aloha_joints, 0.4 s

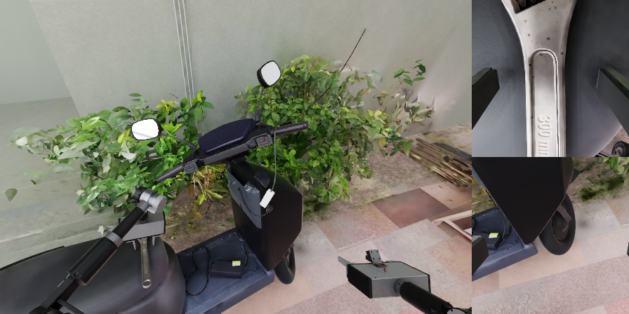R joints 82 -83 -78 -123 22 67 -10, 506 -357 875, 77 11 -63, 9 -99 -7, 82. L joints -119 -94 114 -65 4 97 -43, 663 366 715, 2 21 -98, 36 -91 -19, 57. Torso joints 553. Base. Camera 140 1 1517, 81 0 -58, 0 -100 0
[-2.071, -1.642, 1.983, -1.142, 0.063, 1.693, -0.758, 0.70, 1.437, -1.445, -1.359, -2.141, 0.389, 1.170, -0.171, 1.00, 0.553, 0.000, 0.000, 0.000]

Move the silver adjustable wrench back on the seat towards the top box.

[-2.069, -1.640, 1.983, -1.134, 0.063, 1.681, -0.758, 0.68, 1.437, -1.445, -1.359, -2.141, 0.389, 1.170, -0.171, 1.00, 0.553, 0.000, 0.000, 0.000]
